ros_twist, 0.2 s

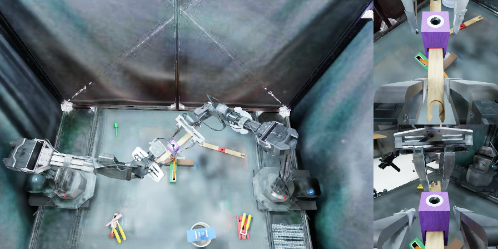R 127 4 232, -69 68 -26, 71 71 -1, 47. L 69 61 217, 47 -46 -76, -71 -70 -2, 21. Camera -253 -18 1228, 43 -3 -90, 1 -100 3

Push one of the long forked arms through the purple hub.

right_twist: {linear: {x: 0.050, y: -0.056, z: 0.025}, angular: {x: 0.00, y: 0.00, z: 0.00}}
right_gripper: {position: 0.047}
left_twist: {linear: {x: 0.000, y: 0.000, z: 0.000}, angular: {x: 0.00, y: 0.00, z: 0.00}}
left_gripper: {position: 0.000}
